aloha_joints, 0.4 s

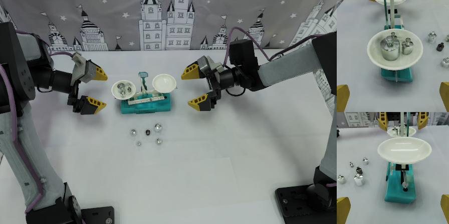R joints 21 120 57 21 -67 -39, 338 -17 78, -6 96 -26, 100 6 -1, 94. L joints 12 125 81 -71 61 118, 349 237 80, -1 -90 -44, -100 2 0, 94. Camera -79 124 653, 51 -11 -85, -11 -99 6
[0.210, 2.188, 1.422, -1.239, 1.065, 2.060, 0.99, 0.366, 2.093, 0.999, 0.369, -1.176, -0.672, 0.99]

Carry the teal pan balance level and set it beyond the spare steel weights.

[0.212, 2.183, 1.413, -1.256, 1.055, 2.037, 1.00, 0.364, 2.091, 0.997, 0.390, -1.147, -0.662, 1.00]
